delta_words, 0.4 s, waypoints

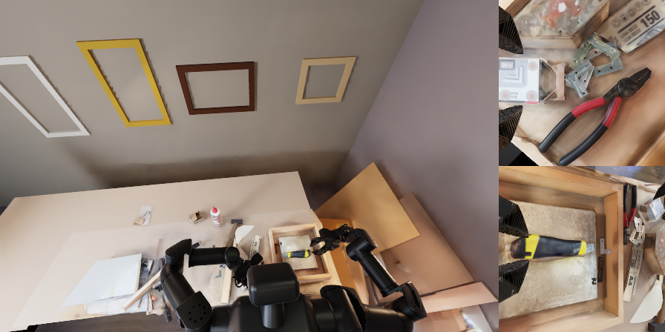R 340 1207 412, -55 84 -4, -6 0 100, 29. L -59 1304 262, 0 100 0, 67 0 -74, 64. Camera 1336, -2 75 66, 100 2 0

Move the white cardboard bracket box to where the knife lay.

R right 0 close 1 L right 1 down 9 near 2 tipaway 0 close 1
